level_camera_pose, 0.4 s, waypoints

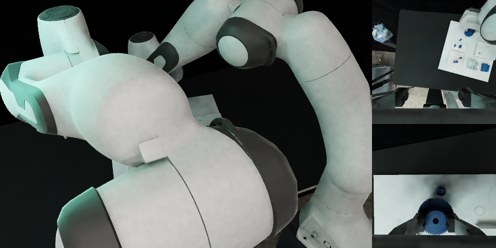R -123 908 942, 1 100 0, 98 -1 21, 31. L -220 630 598, -2 100 1, 89 1 46, 78. Camera 961, 0 72 69, 100 0 0
R469727485501600500598499521031 L445658400498600501589501546078

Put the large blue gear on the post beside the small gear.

R469728486501600500598499521000
